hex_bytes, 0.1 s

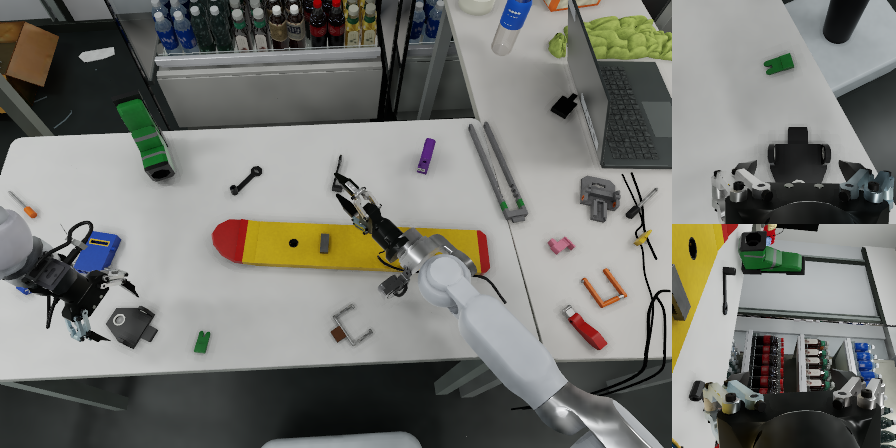R 2 772 496, -66 -4 75, -4 -100 -9, 90. L -403 836 241, 24 97 -10, -39 0 -92, 90. Camera 896, 0 88 47, 100 0 0

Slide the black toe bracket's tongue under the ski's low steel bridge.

80080080080080080000080880685F800800800000
